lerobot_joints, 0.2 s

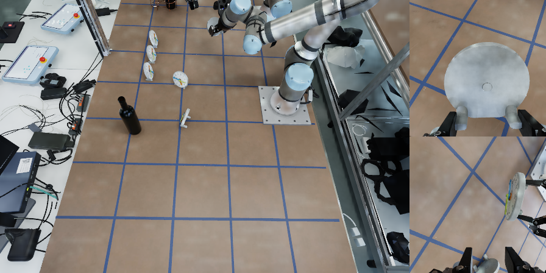R joints 93 -76 89 -85 -57 139, 495 -67 259, -32 53 -78, -51 60 62, 40. L joints -103 -81 -136 -31 64 46, 365 33 183, 24 -49 -84, -90 -43 0, 70. Camera 449 1126 1008, -3 -48 -88, -100 -2 4
{"right_j1.pos": 92.5, "right_j2.pos": -75.5, "right_j3.pos": 89.0, "right_j4.pos": -84.6, "right_j5.pos": -57.4, "right_j6.pos": 138.9, "right_grip.pos": 45, "left_j1.pos": -103.4, "left_j2.pos": -80.6, "left_j3.pos": -136.1, "left_j4.pos": -31.3, "left_j5.pos": 64.3, "left_j6.pos": 45.9, "left_grip.pos": 79}

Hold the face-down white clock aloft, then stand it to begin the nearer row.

{"right_j1.pos": 91.0, "right_j2.pos": -85.7, "right_j3.pos": 103.6, "right_j4.pos": -87.8, "right_j5.pos": -51.3, "right_j6.pos": 147.2, "right_grip.pos": 45, "left_j1.pos": -103.4, "left_j2.pos": -80.6, "left_j3.pos": -136.1, "left_j4.pos": -31.3, "left_j5.pos": 64.3, "left_j6.pos": 45.9, "left_grip.pos": 34}
